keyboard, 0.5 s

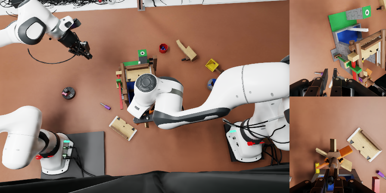R -10 948 279, -2 100 1, -99 -2 -14, 13. L -304 894 560, 51 84 -20, 84 -53 -10, 15. Camera 1171, -1 94 35, 100 1 0

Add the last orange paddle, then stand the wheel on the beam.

R> f3 w3 x13 L> a25 f2 w5 k2 q5 j1
